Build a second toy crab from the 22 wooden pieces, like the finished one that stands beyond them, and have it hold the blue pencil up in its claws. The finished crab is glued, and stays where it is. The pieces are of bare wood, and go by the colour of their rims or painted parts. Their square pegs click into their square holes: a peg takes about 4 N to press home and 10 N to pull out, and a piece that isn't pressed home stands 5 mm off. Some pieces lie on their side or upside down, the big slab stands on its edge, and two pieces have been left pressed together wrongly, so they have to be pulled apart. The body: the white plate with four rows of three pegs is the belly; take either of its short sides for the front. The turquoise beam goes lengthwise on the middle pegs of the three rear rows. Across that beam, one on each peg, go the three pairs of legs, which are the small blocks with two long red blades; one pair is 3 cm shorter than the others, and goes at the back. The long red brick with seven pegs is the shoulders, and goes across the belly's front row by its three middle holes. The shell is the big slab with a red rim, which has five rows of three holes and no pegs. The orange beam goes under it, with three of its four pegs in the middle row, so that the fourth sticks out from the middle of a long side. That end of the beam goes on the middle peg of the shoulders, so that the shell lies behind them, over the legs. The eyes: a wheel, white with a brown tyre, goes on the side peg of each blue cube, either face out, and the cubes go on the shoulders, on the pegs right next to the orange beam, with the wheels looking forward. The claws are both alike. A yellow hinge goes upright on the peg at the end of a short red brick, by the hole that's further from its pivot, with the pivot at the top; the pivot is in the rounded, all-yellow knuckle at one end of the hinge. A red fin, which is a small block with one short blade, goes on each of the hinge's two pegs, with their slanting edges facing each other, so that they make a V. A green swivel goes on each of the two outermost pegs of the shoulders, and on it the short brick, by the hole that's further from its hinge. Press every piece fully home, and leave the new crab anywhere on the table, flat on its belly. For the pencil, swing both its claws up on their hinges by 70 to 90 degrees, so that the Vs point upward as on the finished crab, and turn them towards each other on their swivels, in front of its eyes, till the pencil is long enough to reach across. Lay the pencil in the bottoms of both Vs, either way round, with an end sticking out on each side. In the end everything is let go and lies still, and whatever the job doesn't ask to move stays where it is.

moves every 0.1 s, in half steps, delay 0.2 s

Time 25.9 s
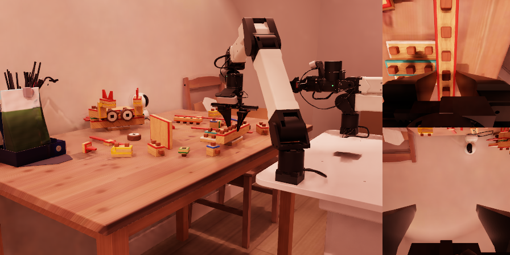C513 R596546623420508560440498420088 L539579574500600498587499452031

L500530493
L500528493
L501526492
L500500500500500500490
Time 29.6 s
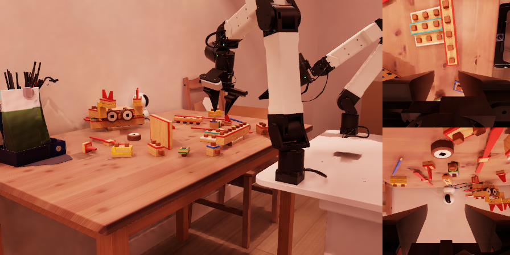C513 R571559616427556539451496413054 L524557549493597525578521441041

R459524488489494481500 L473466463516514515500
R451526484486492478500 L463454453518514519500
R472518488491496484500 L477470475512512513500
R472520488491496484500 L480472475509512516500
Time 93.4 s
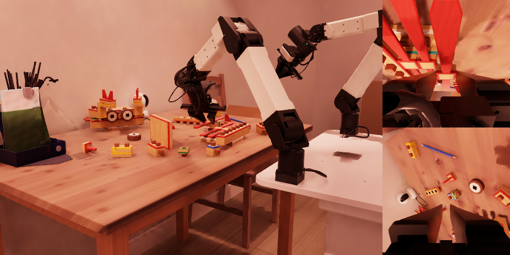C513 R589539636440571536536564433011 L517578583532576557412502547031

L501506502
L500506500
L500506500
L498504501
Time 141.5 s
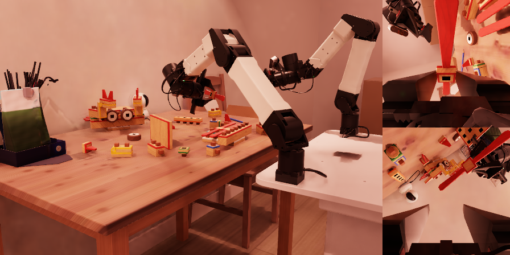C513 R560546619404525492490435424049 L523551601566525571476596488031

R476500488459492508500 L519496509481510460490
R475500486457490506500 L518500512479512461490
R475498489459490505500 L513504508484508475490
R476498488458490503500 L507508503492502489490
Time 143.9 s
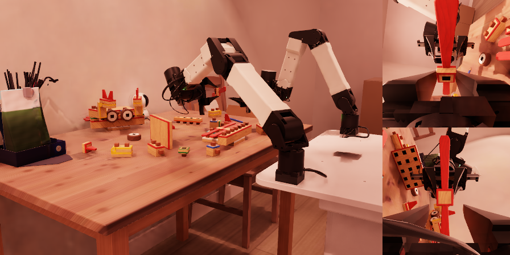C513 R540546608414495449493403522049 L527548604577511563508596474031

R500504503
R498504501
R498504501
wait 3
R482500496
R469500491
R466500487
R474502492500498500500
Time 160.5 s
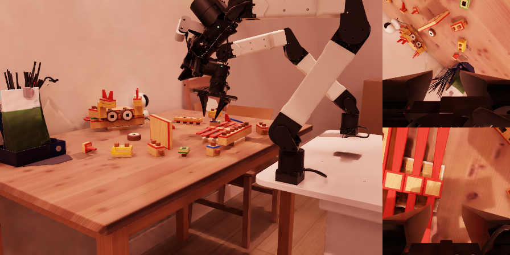C513 R516568591476593472405484527051 L495525506443564551491557418047

R481482553523466525500
R479482552523466525500
R480484551525468524500
R480484551526468523500
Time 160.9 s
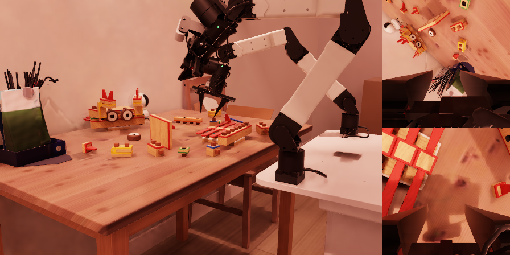C513 R515568600470593478405470505053 L495525506443564551491557418047

R479482552526466523500
R480482554528466522500
R480484554528468522500
R479484552530468521500
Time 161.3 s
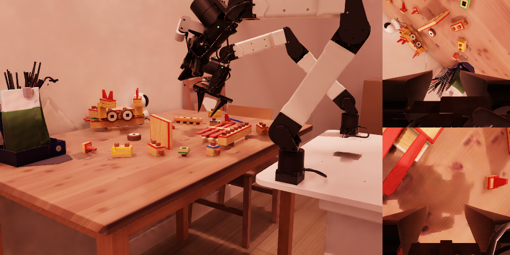C513 R514569608465592484409462484053 L495525506443564551491557418047

R477482554530468521500
R477484554531468519500
R477488554533470518500
R477490554535470517500
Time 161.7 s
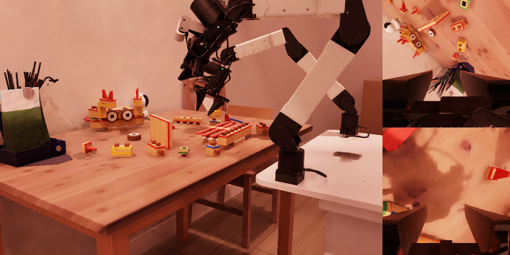C513 R512570619458591492419459458053 L495525506443564551491557418047

R477492554533470515500
R478494555534470513500
R480496554534470513500
R477494554535470511500
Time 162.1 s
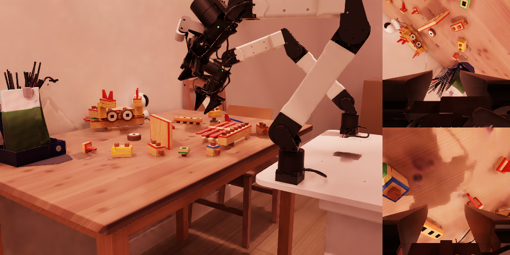C513 R511572627454589500430463439053 L495525506443564551491557418048

R475492555537470513500
R477494554537472510500
R478494555537472510500
R478498551536474509500
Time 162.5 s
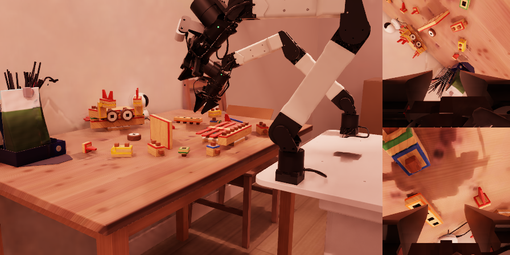C513 R509575639449586510445477419053 L495525506443564551491557418048

R478494545530478508500
R480494534525482507500
R480492527520486508500
R479490522516490508500
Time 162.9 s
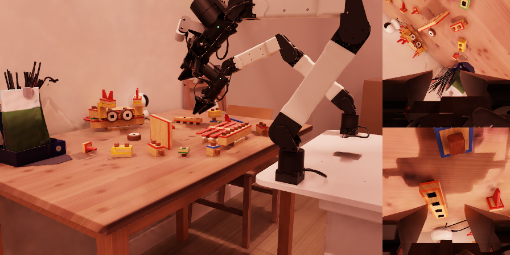C513 R508579647447583518457492410053 L495525506443564551491557418048

R480490517512492506500
R482490516510494507500
R482490516510494507500
R483490517510494507500
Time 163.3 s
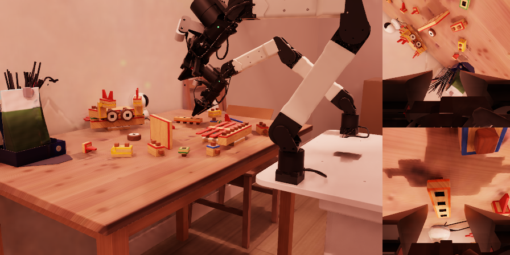C513 R507580650446581521462498408053 L495525506443564551491557418048

R485490513507496507500
R484486509505496506500
R486482505503498508500
R488482504502498506500
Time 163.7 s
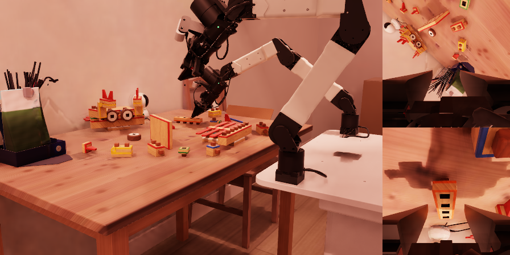C513 R506582652446581522463501407053 L495525506443564551491557418048

R490482503502498506500
R490482503502498506500
R491486501
R494488502
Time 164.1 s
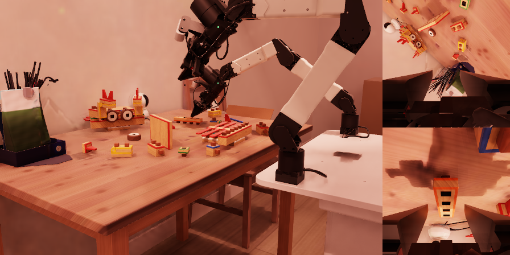C513 R505581653445580523464502407053 L495525506443564551491557418048

R496492501
R497494500
R497496500
R500496500
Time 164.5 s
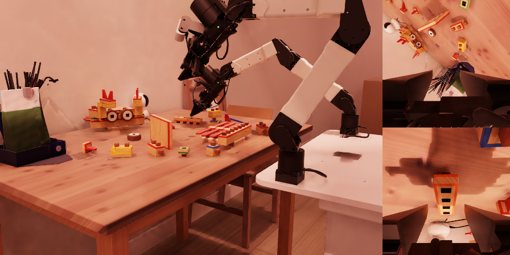C513 R505581653444579523464501407053 L495525506443564551491557418048

hold
hold
hold
hold
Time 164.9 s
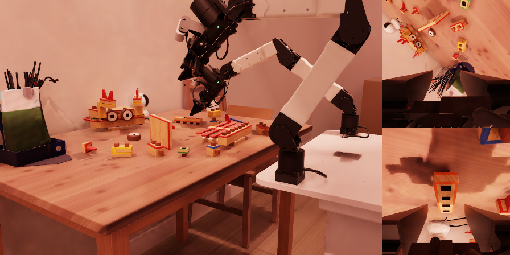C513 R504580653443579523464501407053 L495525506443564551491557418048

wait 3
R485520506
R469540512
R471550511
R481548504
R487530502
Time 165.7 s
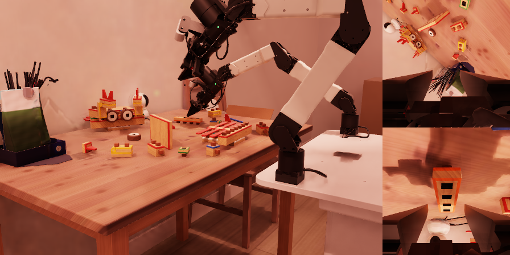C513 R500585655442578523464502407053 L495525506443564551491557418048

R490520500
R496516498
R499514496
R502512496499500498466
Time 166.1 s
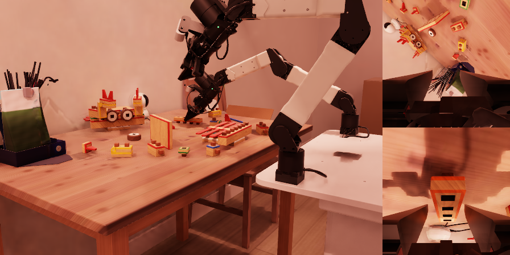C513 R498587656442578523464502407053 L495525506443564551491557418048

R501512494499500498466
R499512496499500498479
R499508496499500498489
R500506497500500497489
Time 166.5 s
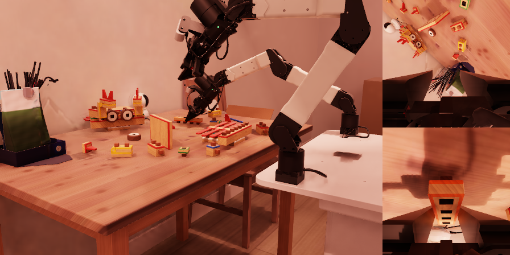C513 R498588656442578523465502407031 L495525506443564551491557418048

R502506499500500497489
R502476496 L523512515504496499500
R504446495 L545524532508494501500
R503450498 L532518524508492501500
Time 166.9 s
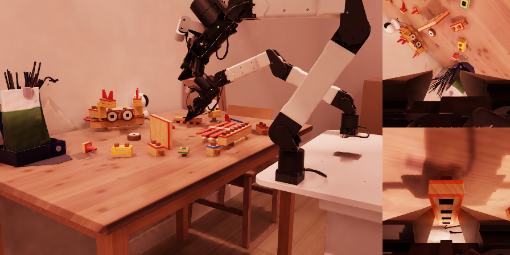C513 R498588656443579523465502407031 L496526506442564551491557418048

R506444481497504510490 L528516522512488503500
R510442463492508516490 L539522531517488503500
R508430453488510521490 L550526538520488503500
R505430445486510525490 L547524535524486502500
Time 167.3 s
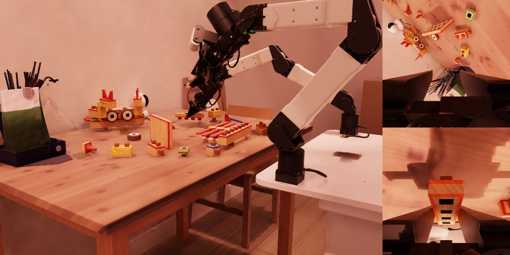C513 R501581651444580521463499407031 L506531513440560553493563422048

R509440441483510525490 L543522533528484502500
R509450441482510523490 L542520531530486501500
R508450440480510524490 L539518531530486498500
R510448439479510525490 L539516531532488497500
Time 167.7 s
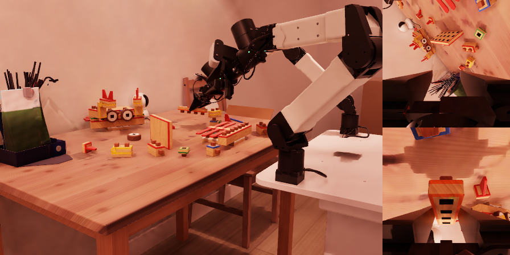C513 R504573639436575517458485410031 L516537521436551558496573432048

R508452443480510524490 L534516527530488498500
R509454441479510525490 L533514525531490495500
R511454437478508524490 L533514525533490494500
R509456444478508521490 L529512523530492493500
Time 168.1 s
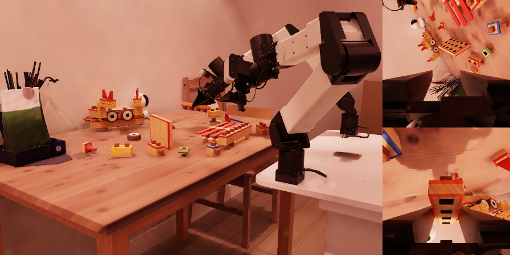C513 R507567626428569512456468416031 L525541527435541564500584446048

R509456444476506522490 L528512522529492492500
R513460439474508522490 L532514524530494491500
R510462446477506519490 L530514521527494490500
R511460443477506519490 L528512522529494489500
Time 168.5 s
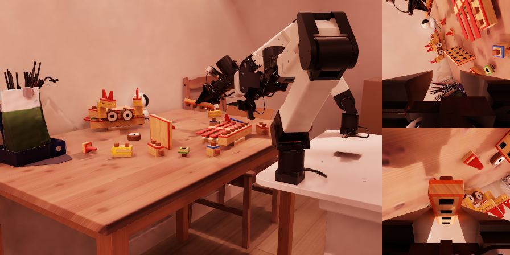C513 R510563613422563505456452424031 L532545532435533569506592462048

R514462441474506519490 L531512522531494488500
R511464447477504519490 L526510518526496488500
R510466446474504519490 L526508518529496486500
R514466441471504518490 L531514522531498485500
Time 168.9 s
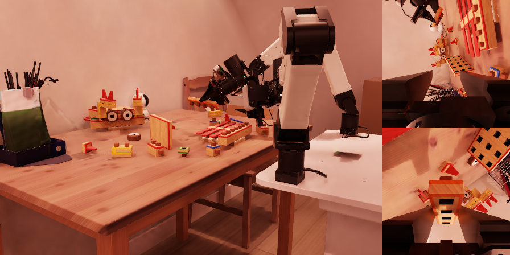C513 R513560602418557498459439433031 L537548536436526572512596475048

R510468446476502515490 L526510518527498486500
R510468446475502516490 L515506521525498487500
R514470441470504517490 L510510527521498488500
R511472450476502515490 L508508524517500490500
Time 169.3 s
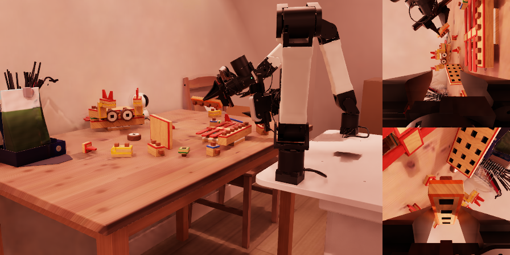C513 R516557591414550491462426445031 L542550540438520576520598491048

R511470450473502514490 L504500512511500495500
R515472442469502515490 L502496503
R512476449475500513490
R511476450474500512490 L502504499
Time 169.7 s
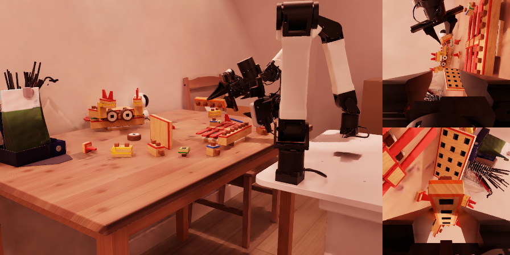C513 R519556578411542482467414461031 L543551544438516577525597500048

R515476445469500512490 L502506499
R512478452474500512490 L502506499
R510478456475500510490
R508482460474500509490
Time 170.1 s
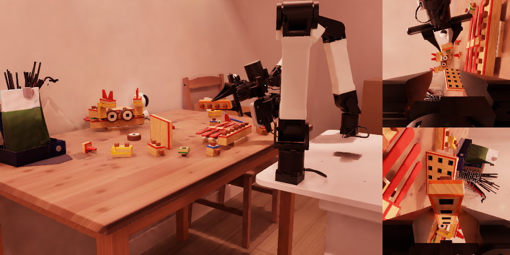C513 R523555566410535473471407476031 L544551544438516577525597500048

R510488459476498508490
R507488473483500507490
R505488479486500508490
R503492483487500507490
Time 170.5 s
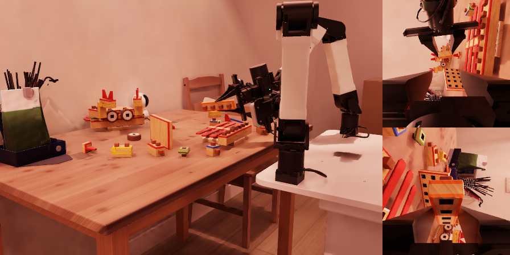C513 R525554559410529468473404488031 L544552544438516577525597500048

R504494485489502505490
R502492486491502504490
R500490490492500506490
R501492492492500506490
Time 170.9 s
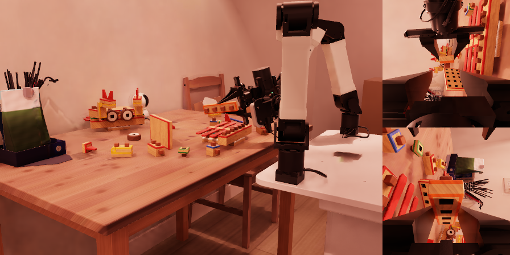C513 R526555555410526465474404495031 L544552544438516577525597500048

R503494490492500506490
R502492489494500505490
R499488496495502504490
R498486501
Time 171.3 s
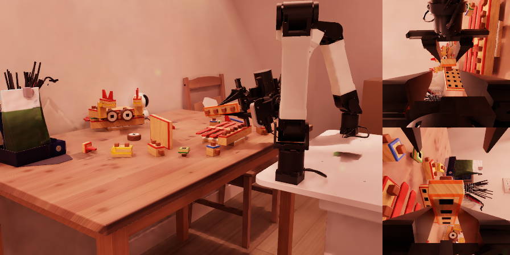C513 R527556553410524464475403498031 L544552544438516577525597500048

R498488504
R498488504
R498488504
R498490501
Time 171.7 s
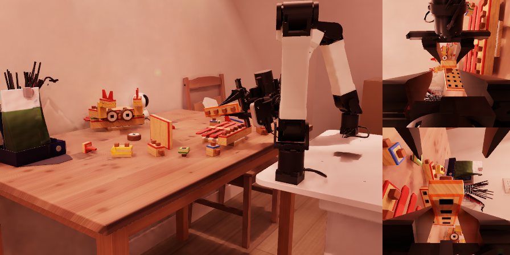C513 R527556552410524464475403500031 L544552544438516577525597500048

R498492501
R500494500
R500496500
hold
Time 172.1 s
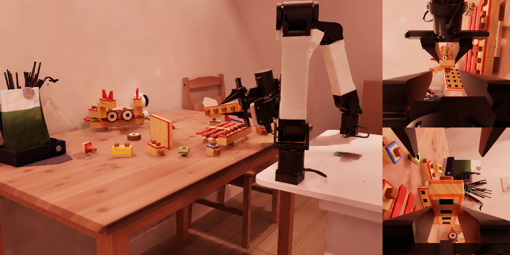C513 R527555553409522464476403500031 L544552544438516577525597500048

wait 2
L489502513
L480504524
L481500528
L488496521
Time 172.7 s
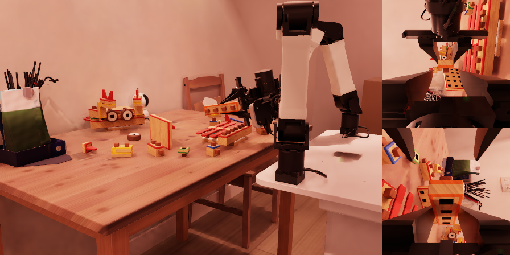C513 R527555553409522464476403500031 L542553545438517576525597499048

L491498519
L493498517
L493498515
L493498515
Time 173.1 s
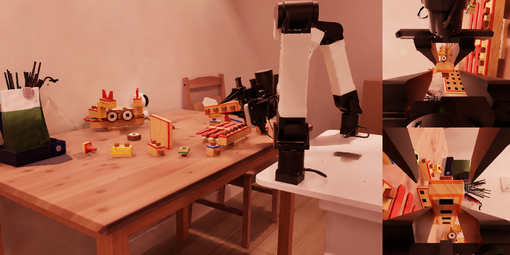C513 R527555553409522464476403500031 L540553548438517576525597499048

L495498514
L495498511
L495498511
L497496510
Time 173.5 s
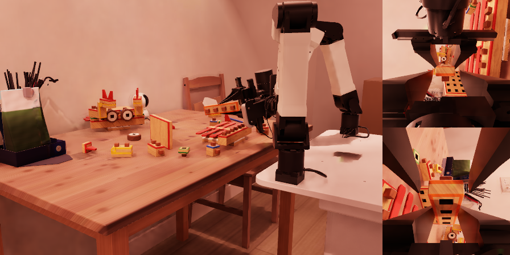C513 R527555553409522464476403500031 L538554551438517577526597499048

L499496506
L501498504500502500471
L501498504500502500471
L501498502500502500484
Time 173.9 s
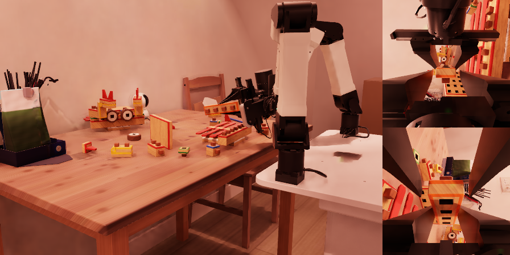C513 R527555553409522464476403500031 L537553551438517577526597499041

L501500502500502500489
L501500502500502500489
L501498502500502500489
hold
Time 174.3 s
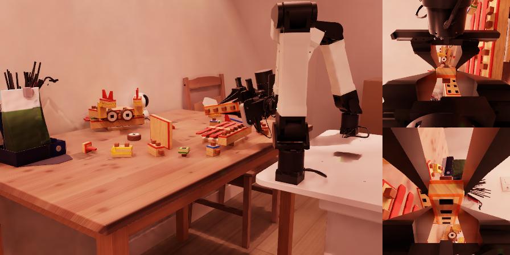C513 R527555553409522465476403500031 L537553552438517577526597499031

hold
hold
hold
R500500500501500502518
R500500500501498502518
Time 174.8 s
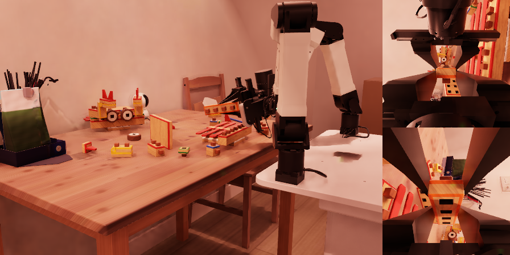C513 R526555553409522465476403500031 L537553552438517577526597499031

R500500500500500500512
R501504502
R500504503
R501504502
